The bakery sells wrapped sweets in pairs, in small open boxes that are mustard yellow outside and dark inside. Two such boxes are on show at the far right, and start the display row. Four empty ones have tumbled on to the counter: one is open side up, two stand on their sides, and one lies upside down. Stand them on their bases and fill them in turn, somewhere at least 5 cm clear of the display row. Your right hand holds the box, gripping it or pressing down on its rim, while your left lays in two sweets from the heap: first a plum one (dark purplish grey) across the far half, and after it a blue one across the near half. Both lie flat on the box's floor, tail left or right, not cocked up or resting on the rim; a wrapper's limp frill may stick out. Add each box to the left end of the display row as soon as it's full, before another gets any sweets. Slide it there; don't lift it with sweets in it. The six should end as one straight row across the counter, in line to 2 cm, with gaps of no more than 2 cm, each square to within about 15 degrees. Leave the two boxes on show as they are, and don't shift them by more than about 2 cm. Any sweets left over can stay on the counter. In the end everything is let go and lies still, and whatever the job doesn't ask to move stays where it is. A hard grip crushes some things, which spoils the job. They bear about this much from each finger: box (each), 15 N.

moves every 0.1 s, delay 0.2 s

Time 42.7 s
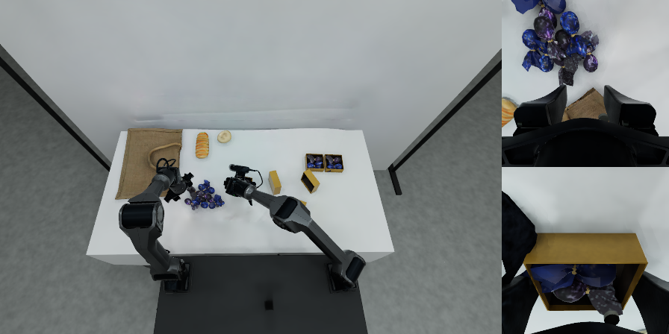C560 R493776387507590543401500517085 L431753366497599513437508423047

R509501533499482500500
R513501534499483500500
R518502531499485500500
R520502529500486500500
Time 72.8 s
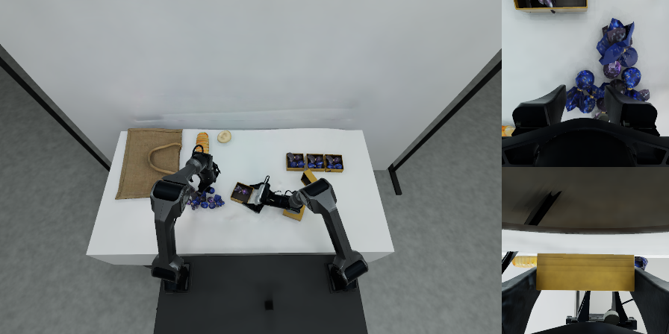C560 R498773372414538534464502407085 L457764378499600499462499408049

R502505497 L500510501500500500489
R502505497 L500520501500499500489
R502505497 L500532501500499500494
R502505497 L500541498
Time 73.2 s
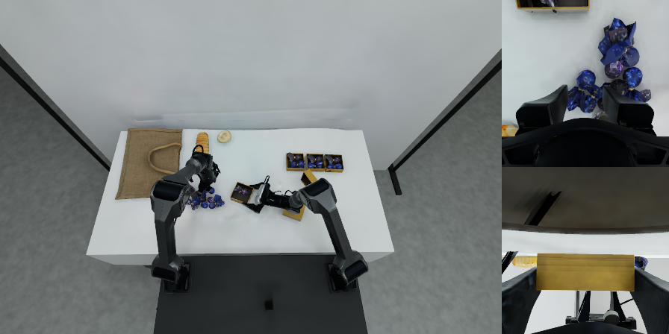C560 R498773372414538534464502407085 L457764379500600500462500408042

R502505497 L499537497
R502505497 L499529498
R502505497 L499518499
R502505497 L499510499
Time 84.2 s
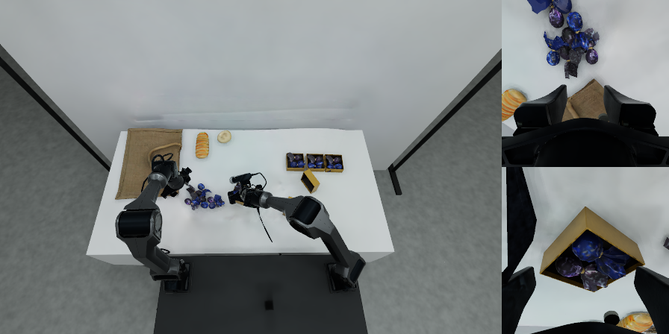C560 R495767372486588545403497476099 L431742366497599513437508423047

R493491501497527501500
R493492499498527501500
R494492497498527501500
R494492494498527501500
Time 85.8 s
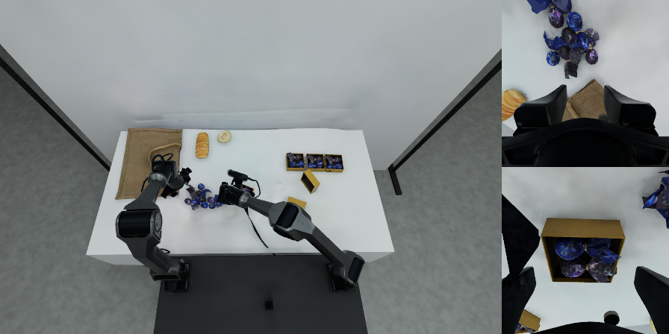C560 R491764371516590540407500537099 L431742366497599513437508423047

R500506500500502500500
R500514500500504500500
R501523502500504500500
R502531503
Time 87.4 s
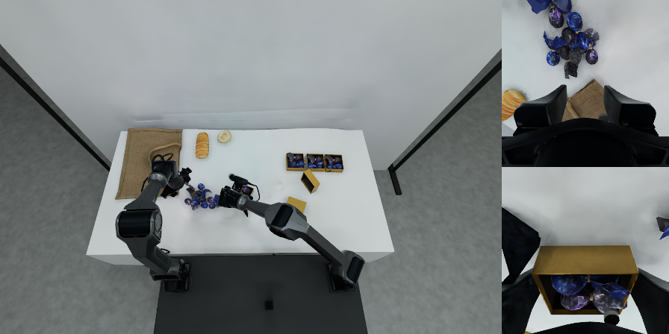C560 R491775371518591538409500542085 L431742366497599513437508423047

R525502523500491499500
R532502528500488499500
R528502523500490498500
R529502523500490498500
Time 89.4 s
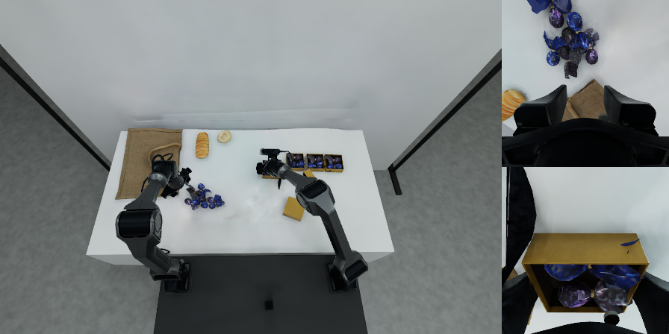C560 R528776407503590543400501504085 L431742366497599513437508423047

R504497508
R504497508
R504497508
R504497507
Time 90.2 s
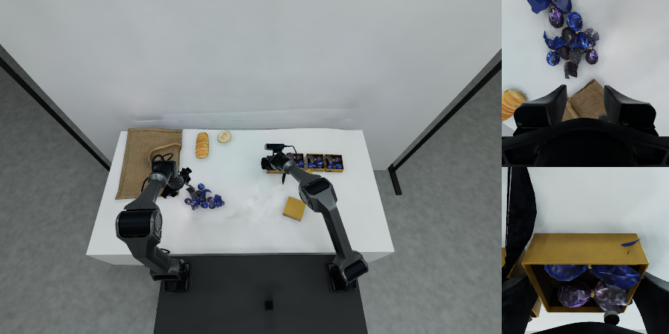C560 R533776414502590543400501503085 L431742366497599513437508423047

R499498501
R498498500
R497498500
R497498499
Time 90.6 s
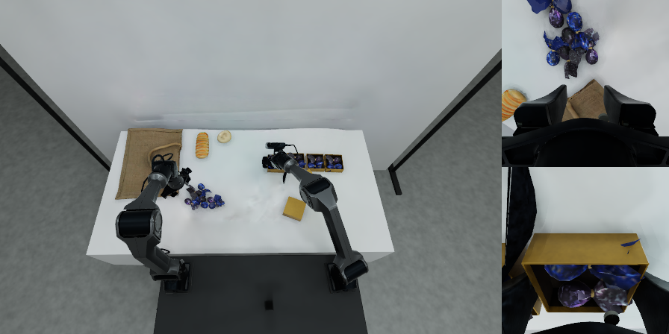C560 R534776415502590543400501503085 L431742366497599513437508423047

R498497499
R498497500
R498498500
R498498500
R499498500
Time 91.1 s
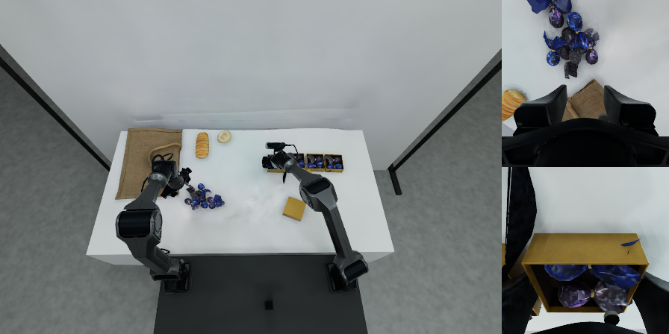C560 R534776415502591542400501503085 L431742366497599513437508423047

R499498500
R499498500
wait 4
R499499500501499500504
hold
hold
R500502499
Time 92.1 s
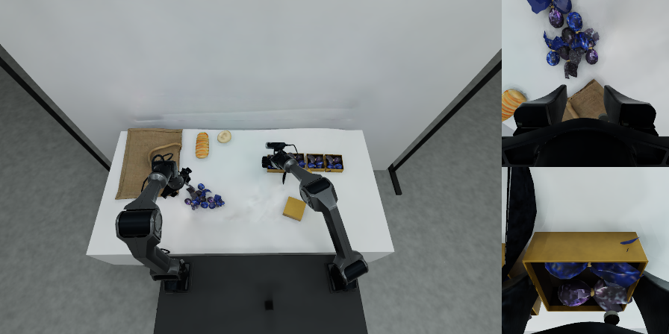C560 R534776415501591542400500503087 L431742366497599513437508423047

R501503499
R501502499
R501490500
R501478501
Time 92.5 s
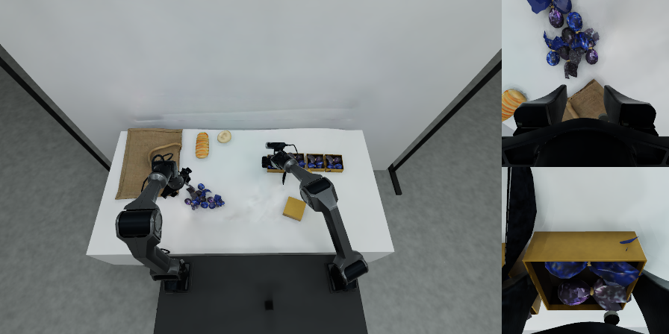C560 R534776415501590543400500503088 L431742366497599513437508423047

R501461500
R501451499
R503454496498496497500
R506460494496492495500
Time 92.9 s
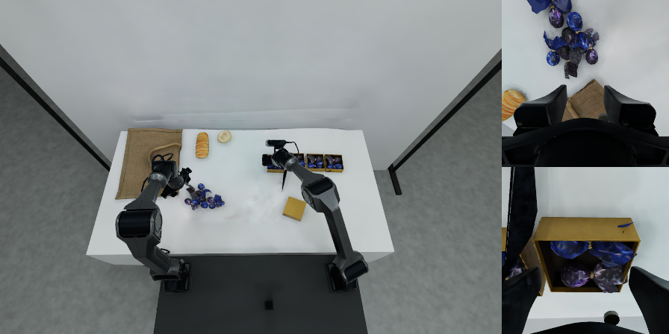C560 R534770415501590543400500502088 L431742366497599513437508423047

R510477490494486492507
R513490488493483490507
R515497488492481489507
R517500486492481488500
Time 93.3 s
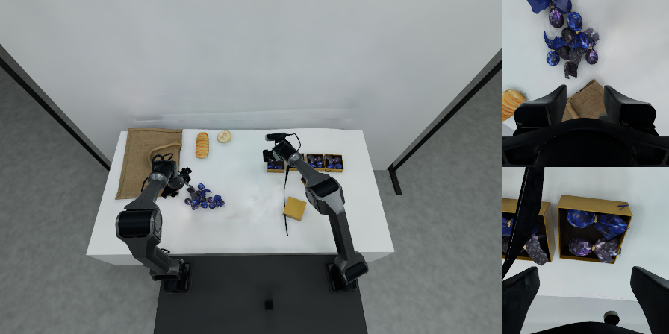C560 R535756414502591542400505493091 L431742366497599513437508423047

R517501485491480488500
R517501485491480488500
R516501485491480488500
R516501485491480489500
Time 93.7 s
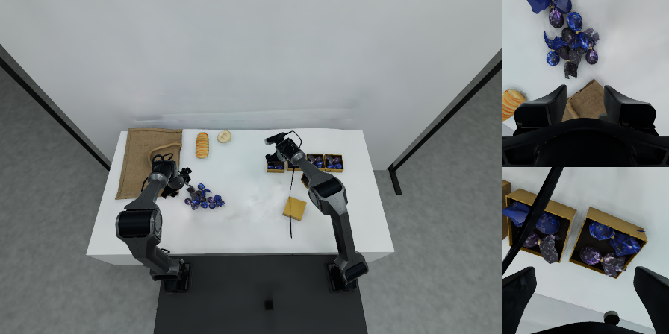C560 R539755411504593536406516470098 L431742366497599513437508423047

R517500485491480489500
R517500485491480488500
R517500485491480488500
R517500485492480488500
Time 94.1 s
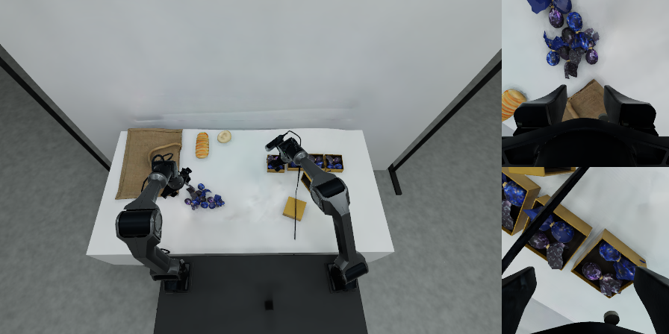C560 R544755407509595530421525444098 L431742366497599513437508423047

R519500486492480488500
R520499487492480487500
R520499487492480487500
R519499486492480487500
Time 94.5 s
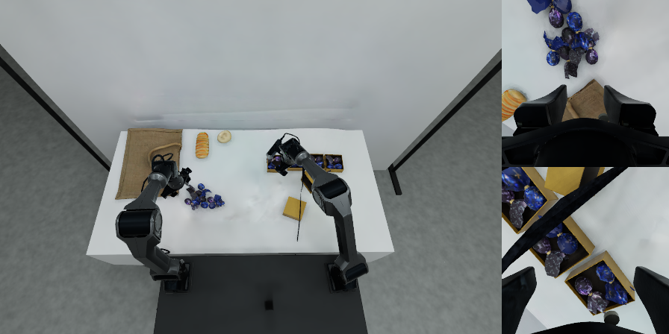C560 R548754402514596525440528425098 L431742366497599513437508423047

R519499486492480487500
R519499486492480487500
R519499486491480487500
R519499486491480487500
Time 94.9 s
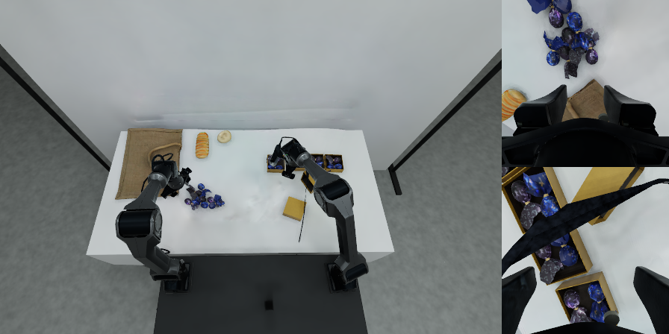C560 R553753399520595523463529412098 L431742366497599513437508423047

R518499486491479487500
R518499485492479487500
R517499485492479487500
R517498486492479487500
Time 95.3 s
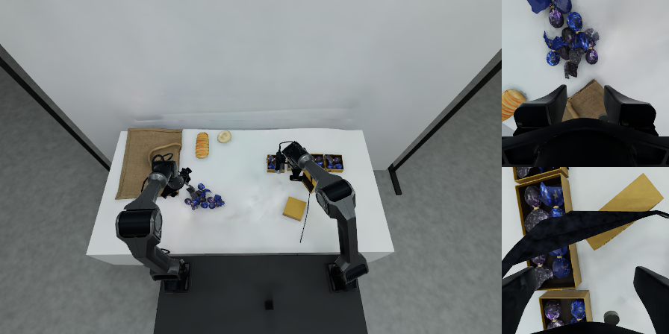C560 R558753395527594521489525404098 L431742366497599513437508423047

R516498488492479487500
R515498488493479487500
R510499492495486491500
R509499493495487492500
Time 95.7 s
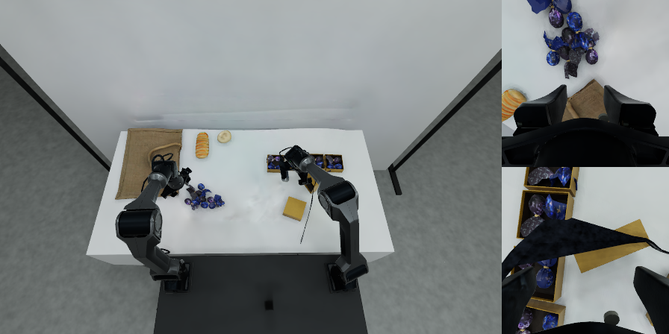C560 R564752391535591521514517402098 L431742366497599513437508423047

R507499493495487493500
R508499492495487493500
R506500495497491494500
R505500495497491495500
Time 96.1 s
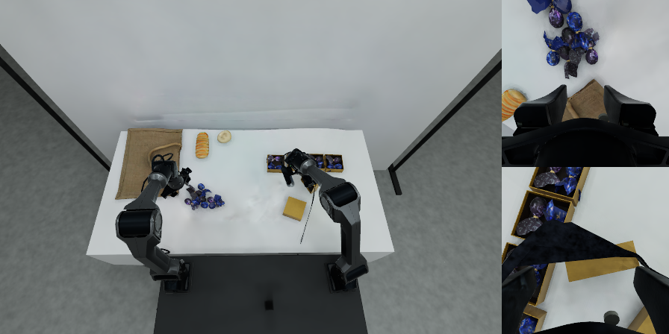C560 R567751389539589522531510405098 L431742366497599513437508423047

R506500495497491494500
R507500494496489493500
R507499494496489493500
R504500495497492496500
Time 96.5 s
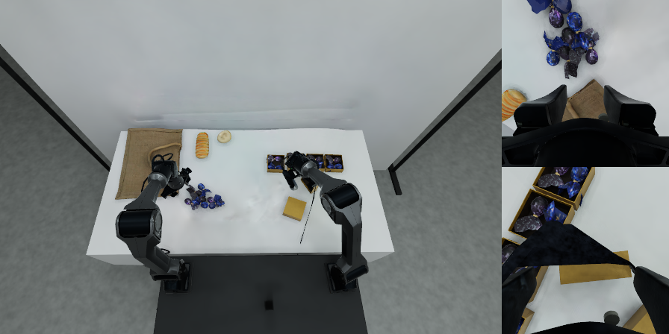C560 R569751388541588524541505409098 L431742366497599513437508423047

R502500497498496498500
hold
hold
hold
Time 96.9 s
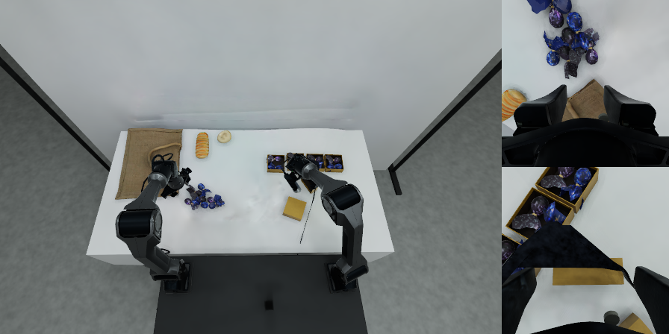C560 R571751387543587525548502412098 L431742366497599513437508423047

R502509499
R504518500
R506529501
R507535501
R507530501
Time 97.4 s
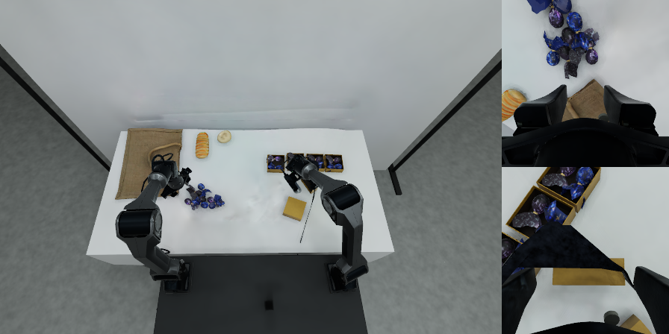C560 R570753387542587526549502413098 L431742366497599513437508423047

R507524501
R507521501
R506516500
R506511498
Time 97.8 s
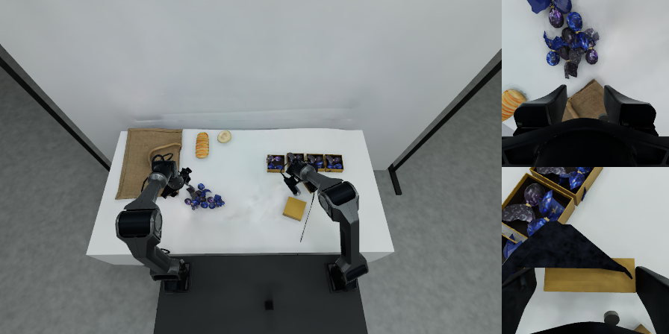C560 R571761388542587526550502413098 L431742366497599513437508423047

R505507498498502499485
R505506498498502499485
R505506498499502499492
R505506498
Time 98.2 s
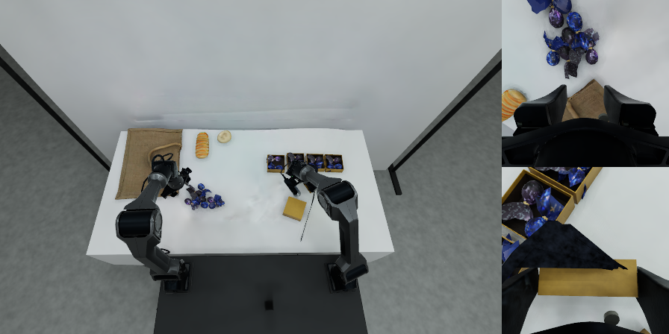C560 R572763388542587526550502413088 L431742366497599513437508423047

R504505498
R504505498
R504497498
R503490498
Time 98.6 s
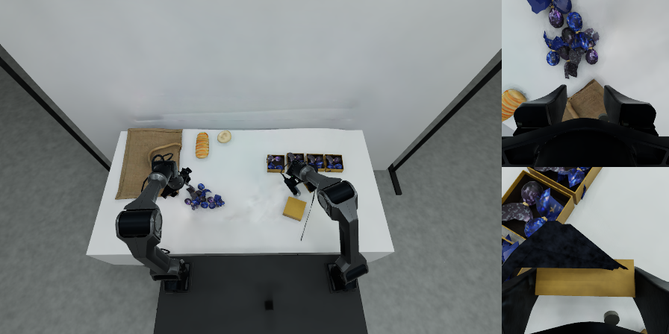C560 R572763388542587526550502413085 L431742366497599513437508423047

R503485498
R501480499
R498482501
R497485502
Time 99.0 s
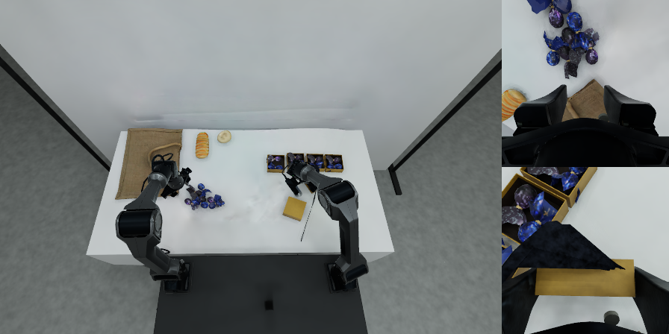C560 R573762387544586524549500413085 L431742366497599513437508423047

R496488503
R496489503
R496489503
R496490502
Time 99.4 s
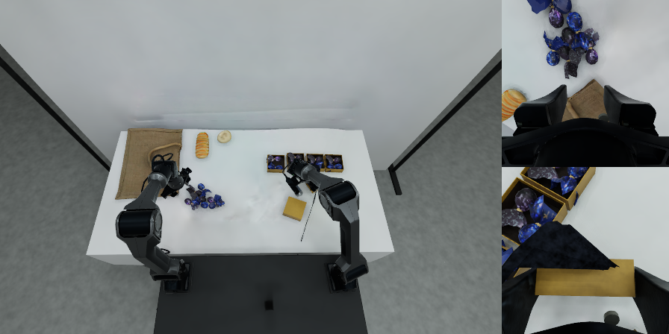C560 R574760387545586523549499413085 L431742366497599513437508423047

R496491502
R497495501
R498498500
hold
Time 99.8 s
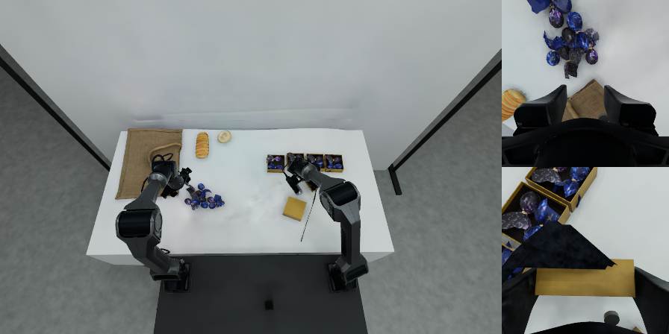C560 R573758387544587524548500412085 L431742366497599513437508423047

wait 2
R495499500502499502500
R491498500505499505500
R482496498510499511500
R475496496513499515500
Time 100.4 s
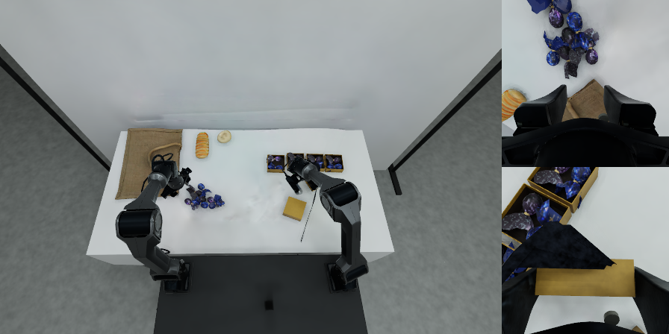C560 R573757387543587525548501412085 L431742366497599513437508423047

R470496494514498518500
R468496494514498520500
R467496492513498521500
R466496490512498522500
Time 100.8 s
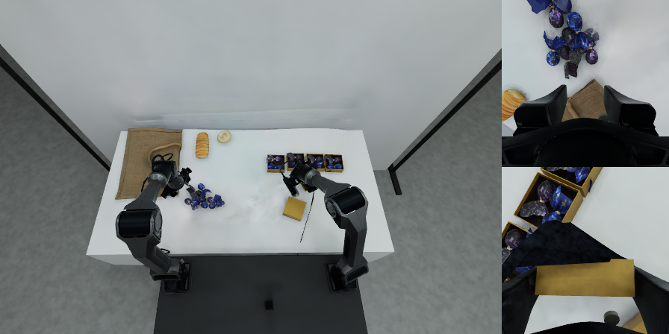C560 R567755386531588535547517413085 L431742366497599513437508423047

R465497488511498523500
R465498488509499524500
R465500488507499524500
R464501487505499525500
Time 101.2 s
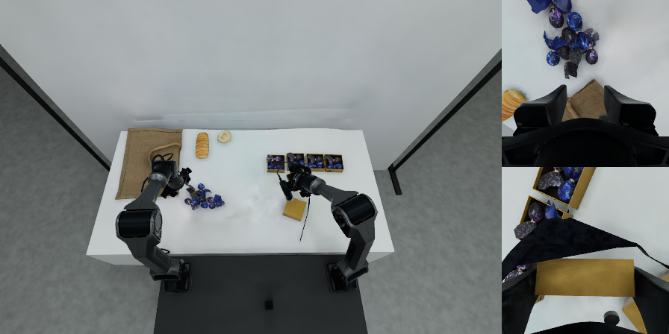C560 R557753382510588547541539418085 L431742366497599513437508423047

R464503487503500525500
R464504486501500526500
R464505486499500526500
R464505486497501526500
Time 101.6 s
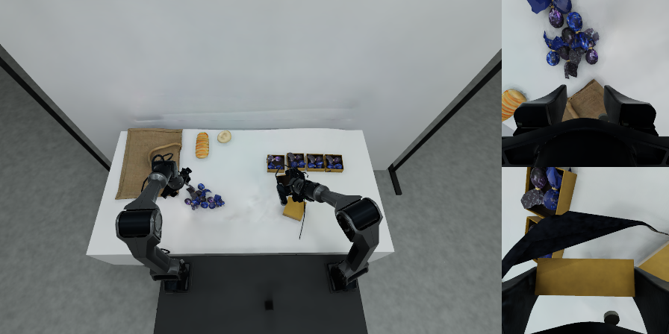C560 R546754378485584552526554420085 L431742366497599513437508423047

R465507486495501526500
R465510485493501525500
R467514483490500524500
R469515483489501524500
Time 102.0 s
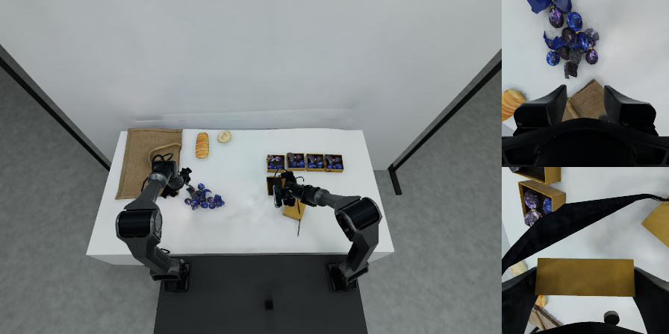C560 R535754374463578551509558419085 L431742366497599513437508423047

R470516483487501524500
R470516484487501523500
R471517484485502523500
R472517484485501522500
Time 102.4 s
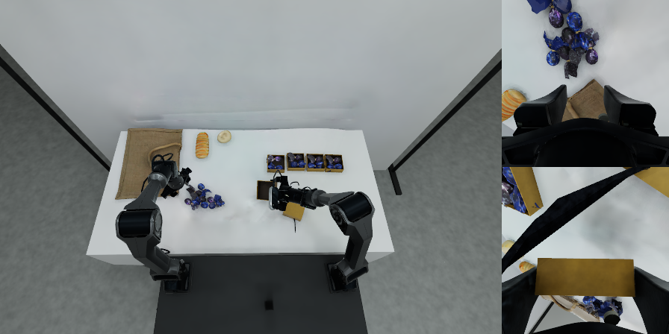C560 R524758370446571544494549413085 L431742366497599513437508423047

R473517485484501522500 L500507500499498500500
R473517486484501521500 L499515501498496499500
R474516488484501521500 L498528501495492498500
R476515488484500520500 L497537500494489498500
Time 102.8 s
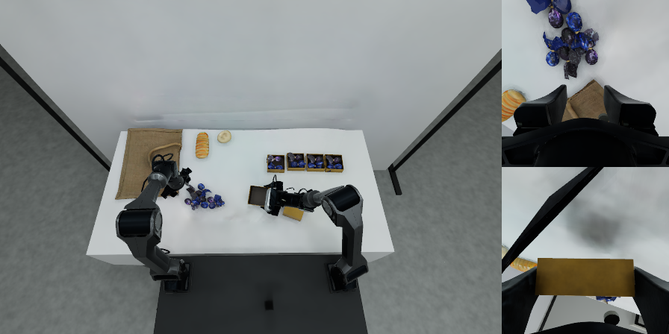C560 R516764365432564535483532407085 L431743366497599512437508422047

R482510490488500515500 L499531500495490498500
R487508492490500512500 L499528499495490498500
R490507493492500510500 L499525498496491498500
R491508493492500510500 L499524498496491498500
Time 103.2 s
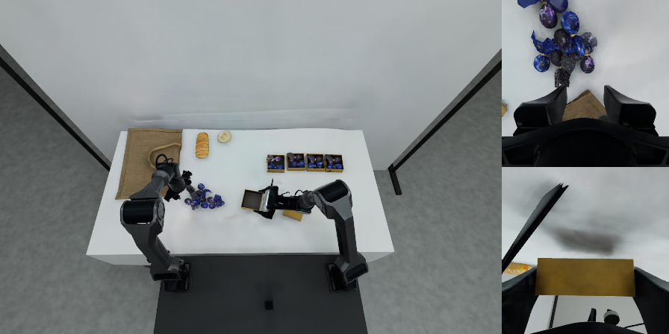C560 R510769362422557527477514404085 L430754366498600505445503417047

R492507493493500509500 L500520499497492498500
R493505494494500508500 L500517499497493499500
R495503495496499506500 L501511500499495499500
R496504497497499504500 L501505501500496499500
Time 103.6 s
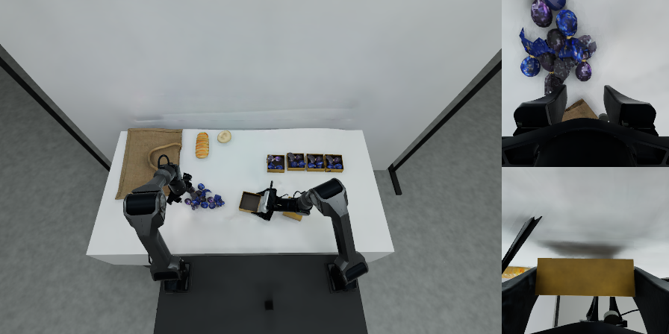C560 R507771360418553524475505403085 L429761365499600500451499413047

R497507497498499504500 L501501501
R498508497498500503500
R498509497498500503500
R498509497499499503500
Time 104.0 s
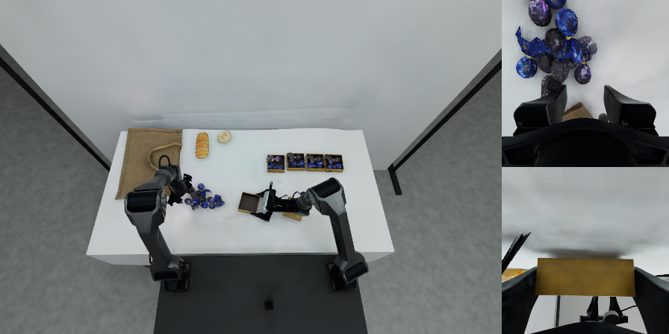C560 R506773360417552522475502403085 L429763364499600499453499412047

R498507498499500504500
R499505499
R500505498
R501505498
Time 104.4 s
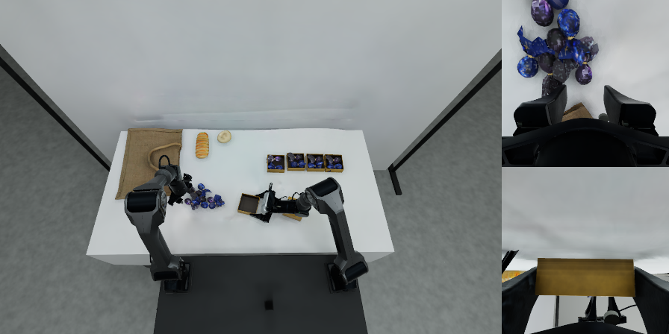C560 R506775359416550522476502403085 L430763365499600499455499411047

R501505498
R501505498
R501505498
R501504498
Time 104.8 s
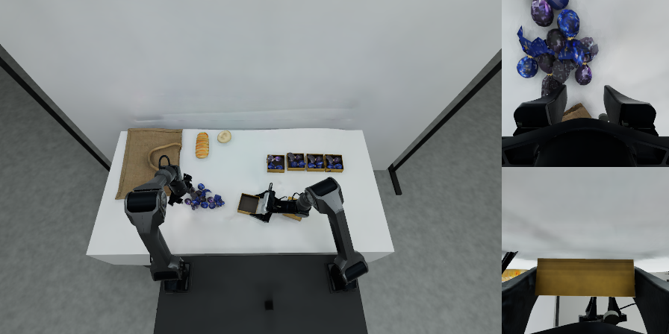C560 R506775359415549522476501403085 L430763364500600499455499411047

R501504498
R501504498
R501504498
R501503498
